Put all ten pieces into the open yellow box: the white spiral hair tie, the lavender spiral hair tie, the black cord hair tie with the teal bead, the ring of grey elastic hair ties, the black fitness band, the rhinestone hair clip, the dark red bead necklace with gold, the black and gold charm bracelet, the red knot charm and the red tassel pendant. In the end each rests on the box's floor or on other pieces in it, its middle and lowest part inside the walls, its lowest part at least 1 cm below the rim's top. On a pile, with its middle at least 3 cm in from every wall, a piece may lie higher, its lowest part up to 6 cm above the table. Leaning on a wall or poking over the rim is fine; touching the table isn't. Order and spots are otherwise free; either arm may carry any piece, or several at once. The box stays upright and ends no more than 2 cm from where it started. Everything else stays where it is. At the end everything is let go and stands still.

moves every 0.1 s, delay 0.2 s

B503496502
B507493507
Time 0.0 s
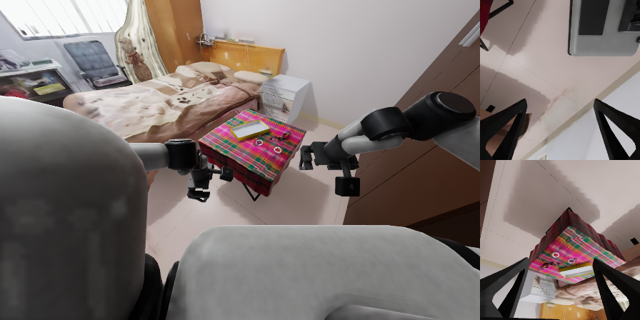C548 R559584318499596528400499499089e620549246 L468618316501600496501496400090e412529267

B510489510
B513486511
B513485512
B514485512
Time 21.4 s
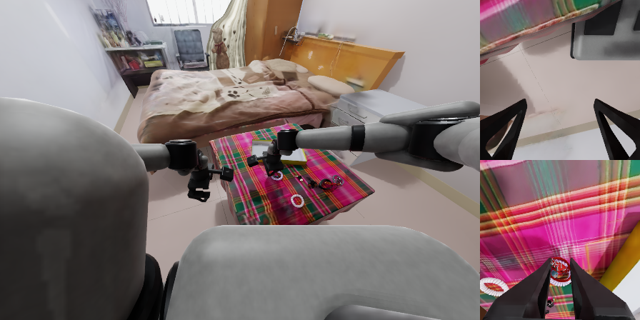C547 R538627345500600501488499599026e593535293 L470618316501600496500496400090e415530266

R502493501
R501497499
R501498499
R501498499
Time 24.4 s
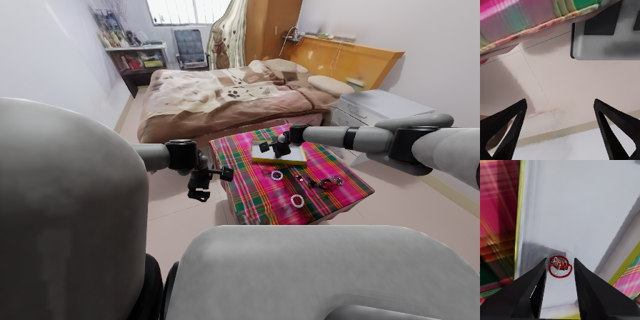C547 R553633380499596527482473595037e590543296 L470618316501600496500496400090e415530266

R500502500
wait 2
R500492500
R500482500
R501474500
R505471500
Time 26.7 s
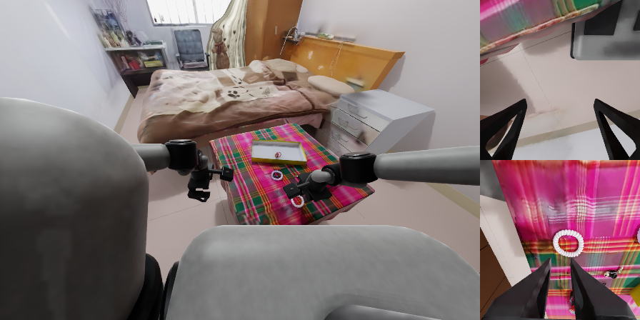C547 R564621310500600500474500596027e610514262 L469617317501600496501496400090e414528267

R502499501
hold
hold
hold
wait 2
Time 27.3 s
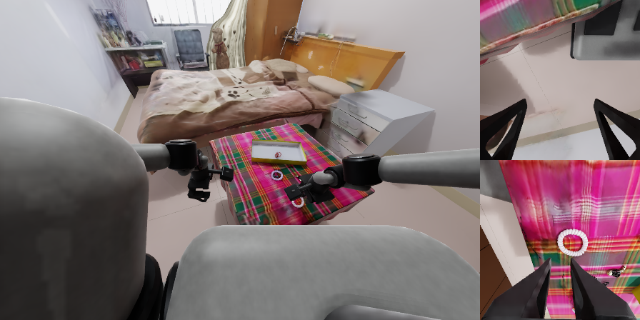C547 R565621310500600500474500597027e611513261 L469617317501600496501496400090e414528267

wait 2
R499510499499498500500
R498518499499497500500
R496524499499496500500
R495526497498496501500
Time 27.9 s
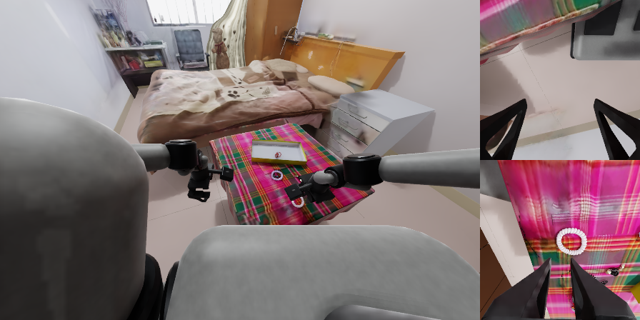C547 R565622310500600501473499596027e610514262 L469617317501600496501496400090e414528267

R496523498499497501500
R498521498
R498516498
R498513498
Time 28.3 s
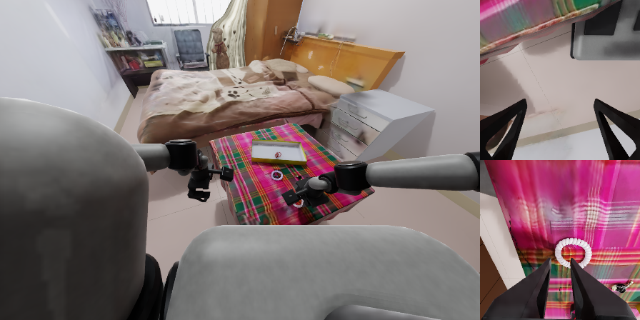C547 R564630310499600501469499595027e610518266 L469617317501600496501496400090e414528267

R498509499
R499508499
R500506500500500500473
R500505500500500499473
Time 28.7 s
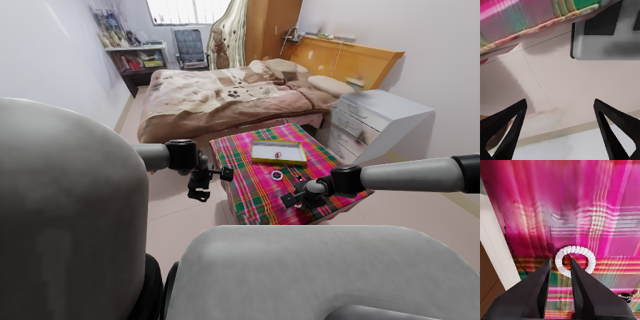C547 R564633310499600500469500595027e610520268 L469617317501600496501496400090e414528267

R499504500500500499488
R499504500499499500492
R499503499499499500492
R499503499499500500492
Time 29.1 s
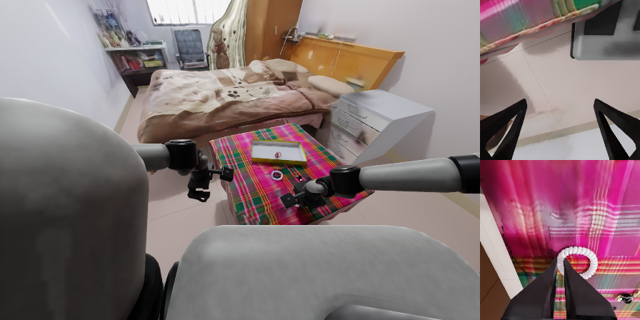C547 R564633310500600501469499595009e610521268 L469617317501600496501496400090e414528267

R499498499
R499492499
R499481499
R501472499
R502472499
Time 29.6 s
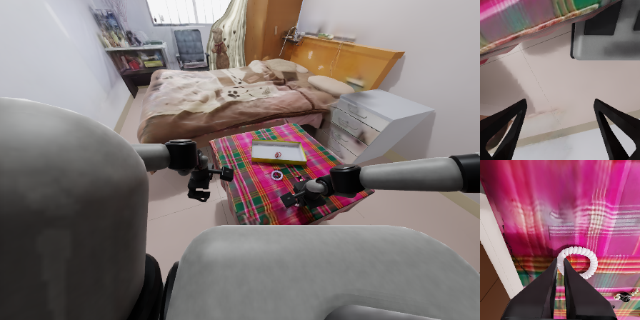C547 R563630310500600501468499595009e610519267 L469617317501600496501496400090e414528267

R502475499
R501486498
R501495498
R501500497
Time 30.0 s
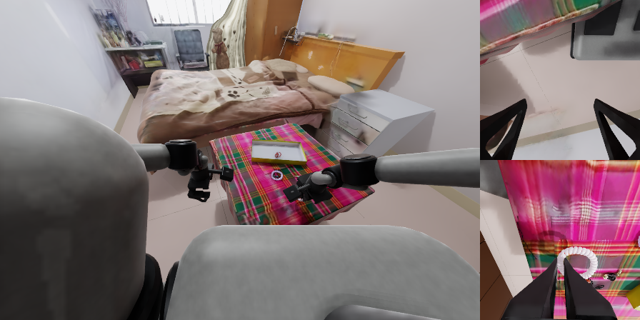C547 R564621311500600501468499595009e610514262 L469617317501600496501496400090e414528267

R500501497
R500501497
R500501497
R500501498
hold
R498500504
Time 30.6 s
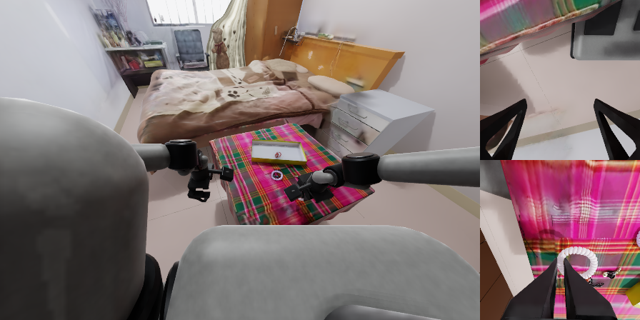C547 R564621310500600501469500595009e610513261 L469617317501600496501496400090e414528267

R497500509501500500492
R494501522503500500492
R490501535504499501492
R486502547505500501492
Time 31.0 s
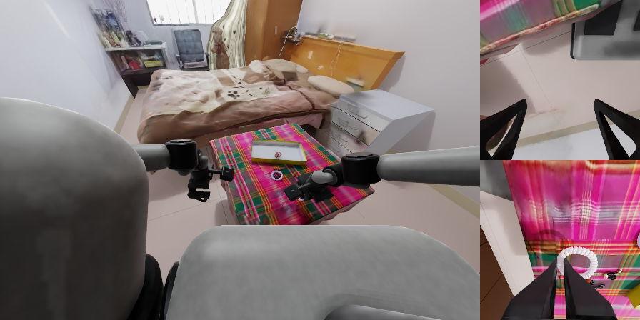C547 R563620313500600501469499595009e609514264 L469617317501600496501496400090e414528267

R482503553505500501492
R478503559506500501492
R478503561506500500492
R478504561505500501492
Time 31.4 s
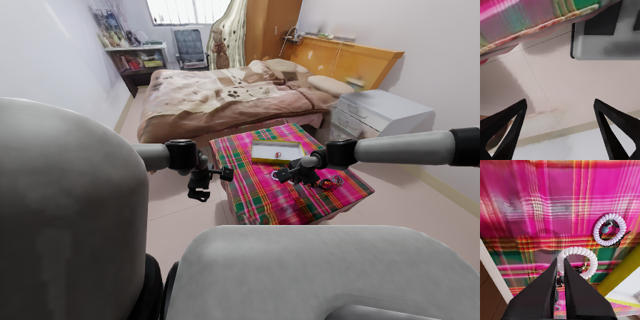C547 R559620331499600508469492595009e607518273 L469617317501600496501496400090e414528267

R477504562506499501492
R476504561506499501492
R475503561506499501492
R474503559506499502492
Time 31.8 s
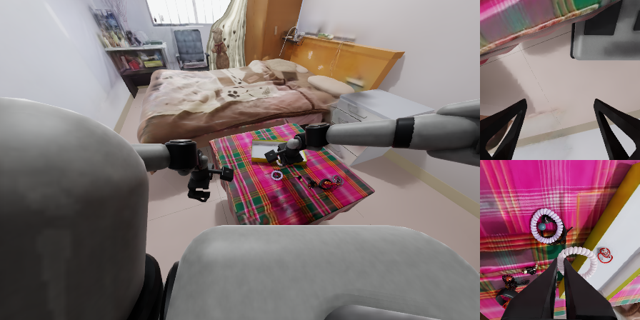C547 R552620357499599516471484594009e599526287 L469617317501600496501496400090e413528267

R476503557505499501492
R479504546504499501492
R480504537504499501492
R486509523
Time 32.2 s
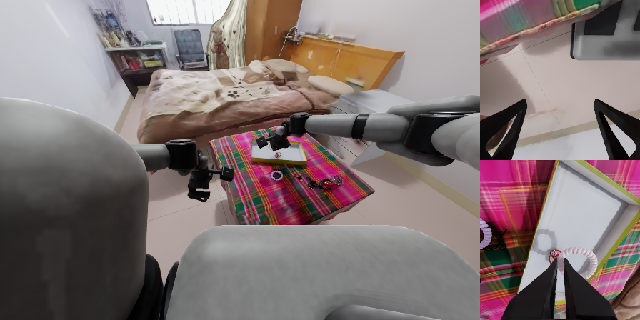C547 R545619383498597525471475593009e588534298 L469617317501600496501496400090e413528267

R489514515
R493523506
R495529502
R495527500
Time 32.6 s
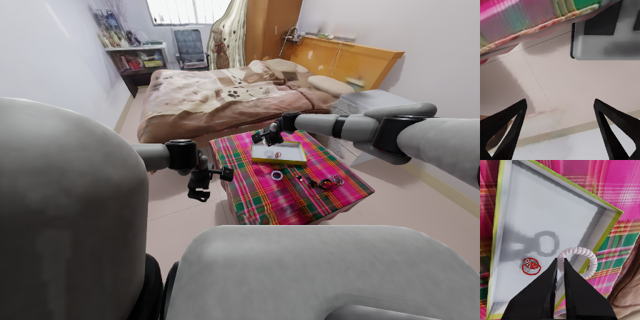C547 R542622390498596527471474592009e581539302 L469617317501600496501496400090e413528267

R496520502
R496509504502500501514
R495504504502500501513
R496502503502500501511
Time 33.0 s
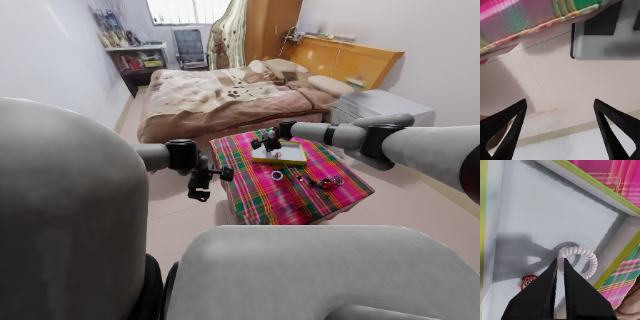C547 R542632389498597525471475592010e579544303 L469617317501600496501496400090e413528267

R496502503
R497501503
R498501503
R498501503
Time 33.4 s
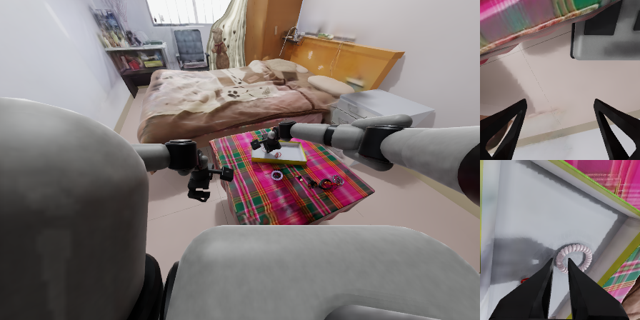C547 R541632389497597526470475592020e578544303 L469617317501600496501496400090e413528267

R498501503
R498501502
R498501501
R498501501
hold
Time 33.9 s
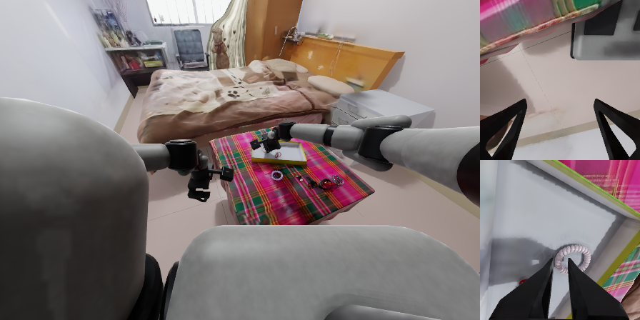C547 R541632390497596527471473592020e578545303 L469617317501600496501496400090e413528267

hold
hold
hold
R501491500
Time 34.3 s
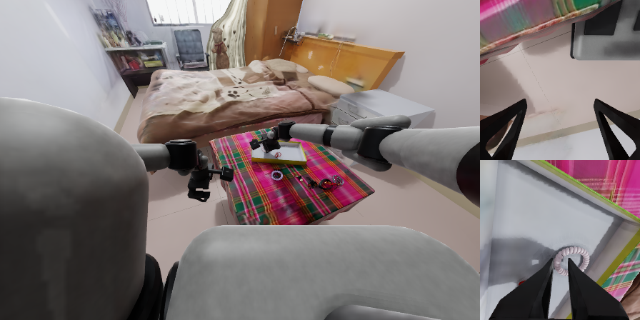C547 R540632390497596527470473592020e578544303 L469617317501600496501496400090e413528267

R501481500
R502473500
R505471499
R508482485497501499505
R509493471494501499505
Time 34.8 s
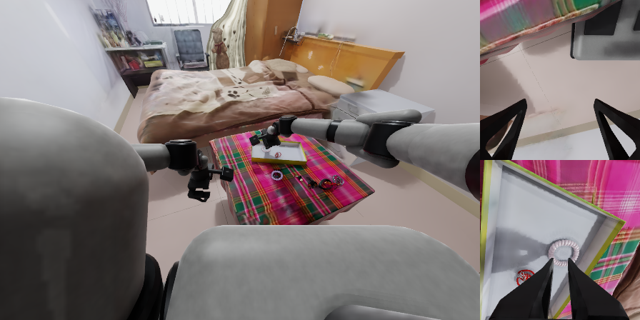C547 R539622391495596529471471591020e581540302 L469617317501600496501496400090e413528267

R513501454490501498509
R516502443489501497507
R517500439489501498511
R517499439489502498508
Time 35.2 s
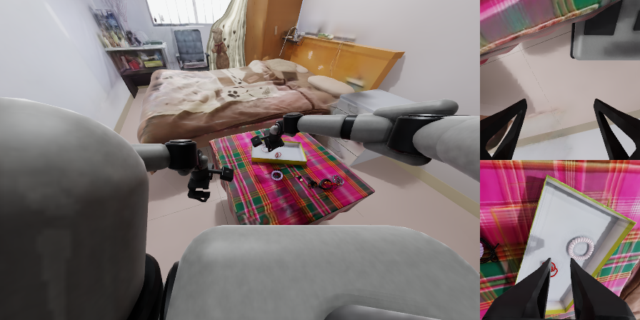C547 R541621375496598519470481594029e588534298 L469617317501600496501496400090e413528267

R518500441489502497506
R515500442489502498500
R512499458492502498500
R511500472494501498500
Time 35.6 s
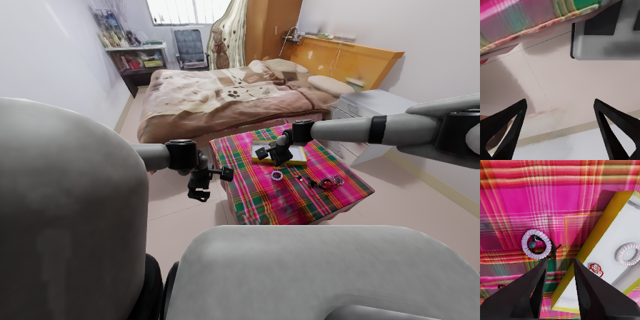C547 R545621351498600505471494595037e596528291 L469617317501600496501496400090e414528267

R507500486496501499500
R505501491
R503501495
R503501495
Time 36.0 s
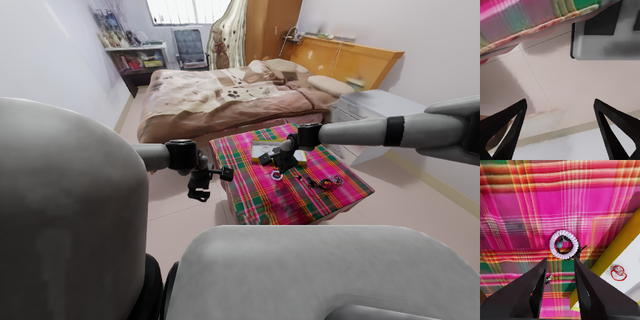C547 R547621346499600502472498596038e598525288 L469617317501600496501496400090e414528267

R503501495
R503501495
R502501496
R501501497
R501501498
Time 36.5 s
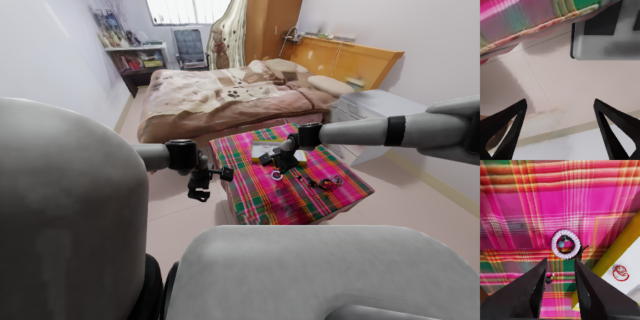C547 R547620345499600501472499596038e598525288 L469617317501600496501496400090e414528267

hold
hold
hold
hold
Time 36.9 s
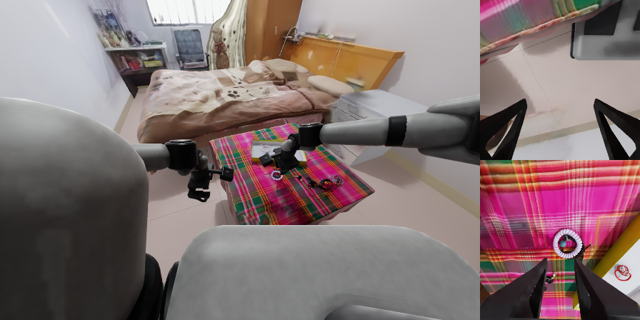C547 R548620344500600500472500596038e599525288 L469617317501600496501496400090e414528267

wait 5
R500510500500502500500
R500518500500505500500
R498525499500506500500
R496526500501505501500
R495522501501503501500
R497520502
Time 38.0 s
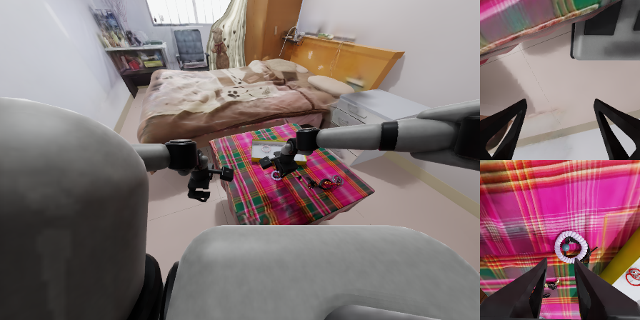C547 R548626343501600499478501598038e598528289 L469617317501600496501496400090e414528267

R497515503
R496511503
R496507504
R497506504
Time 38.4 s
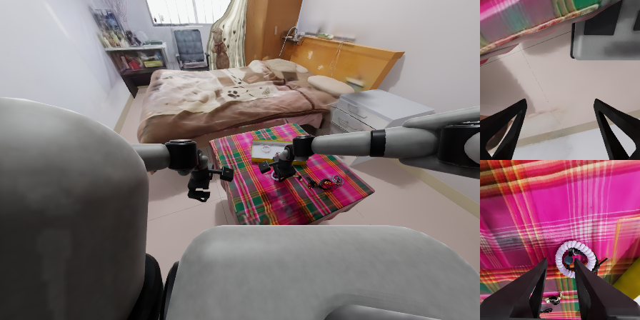C547 R548632343500600498481502598038e597532290 L469617317501600496501496400090e414528267

R497505504502499501463
R497504505502499501463
R497503504501499500477
R497503504501499500483
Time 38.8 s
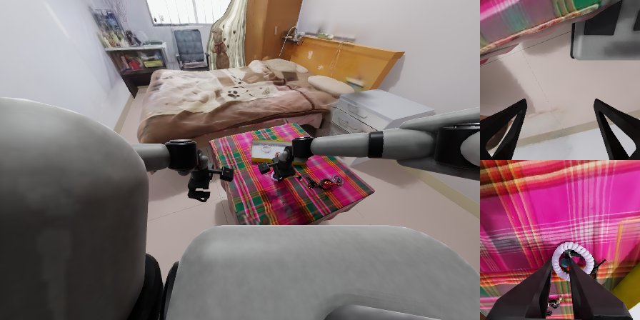C547 R548634343500600498481502598018e597533290 L469617317501600496501496400090e414528267

R497502504502499500483
R497502504502500500483
R497497504
R498492503
R500481502
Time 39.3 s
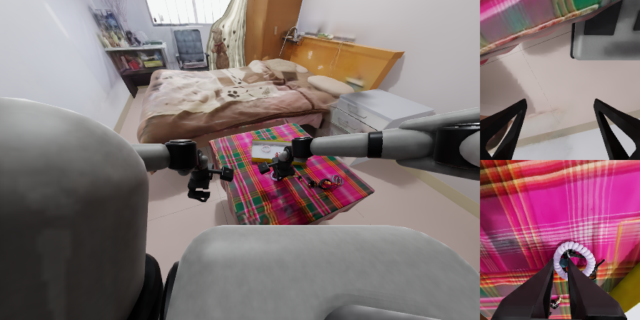C547 R548634343500600499481501598018e597532290 L469617317501600496501496400090e414528267

R500471502
R503469501
R503472501
R503484501
